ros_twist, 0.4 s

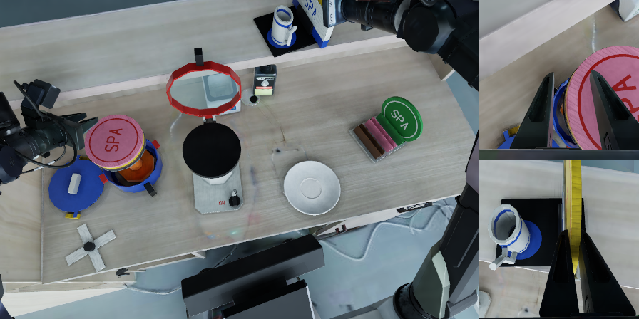R 537 -309 375, 84 5 -54, 6 -100 0, 6. L 554 209 195, 54 -61 -58, -68 -72 13, 29. Camera 140 0 792, 34 -12 -93, -32 -95 0

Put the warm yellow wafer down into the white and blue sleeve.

right_twist: {linear: {x: 0.003, y: 0.000, z: -0.010}, angular: {x: 0.00, y: 0.01, z: 0.00}}
right_gripper: {position: 0.002}
left_twist: {linear: {x: 0.000, y: 0.000, z: 0.000}, angular: {x: 0.00, y: 0.00, z: 0.00}}
left_gripper: {position: 0.028}
